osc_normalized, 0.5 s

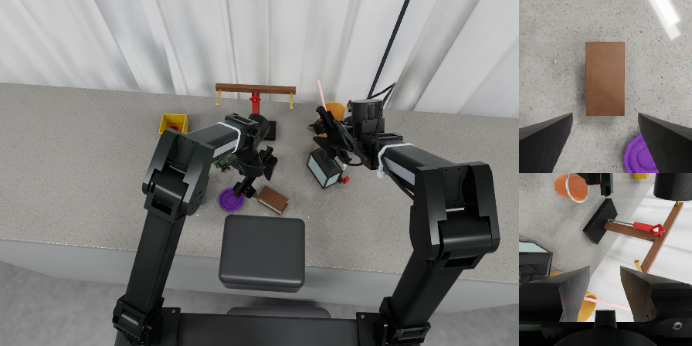R 463 -115 202, 55 53 -65, 40 51 76, 36. L 368 15 67, -16 -26 -95, -84 54 0, 65. Camera -17 17 920, 45 1 -89, 2 -100 0

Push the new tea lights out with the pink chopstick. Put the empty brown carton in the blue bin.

[0.202, -0.075, -0.006, -0.267, -0.348, 0.328, 0.15, 0.000, 0.000, 0.000, 0.000, 0.000, 0.000, -0.56]
